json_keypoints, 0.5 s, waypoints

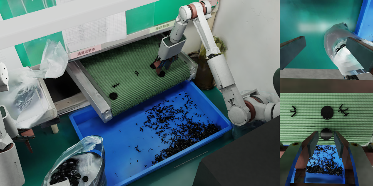R 647 -194 211, 28 1 -96, 7 -100 1, 35. L 473 407 293, 0 -2 -100, 2 -100 2, 78. Camera -44 300 1014, 58 -33 -75, -49 -87 0
{"right": {"points": [613.1, -195.4, 326.0, 644.6, -166.6, 210.5, 648.5, -221.3, 211.0]}, "left": {"points": [472.8, 408.6, 412.6, 474.2, 357.5, 293.4, 471.9, 455.7, 291.8]}}

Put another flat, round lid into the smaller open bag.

{"right": {"points": [617.6, -196.3, 306.9, 648.3, -162.0, 191.4, 652.9, -226.8, 191.7]}}
